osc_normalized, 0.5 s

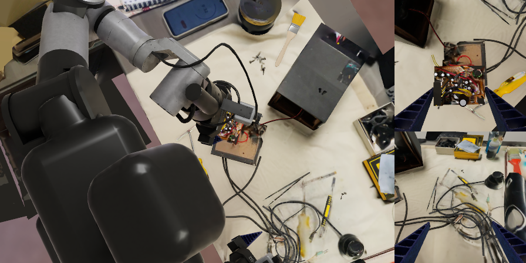R 235 -212 98, 79 14 -59, 16 -99 -2, 103. L 284 113 106, 29 -30 -91, -72 -69 0, 86. Camera 109 -68 1410, 8 15 -99, 88 -47 0

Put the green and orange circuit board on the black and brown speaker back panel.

[0.000, 0.000, 0.000, 0.000, 0.000, 0.000, -1.00, 0.154, -0.417, -0.229, -0.004, 0.000, -0.182, 0.13]
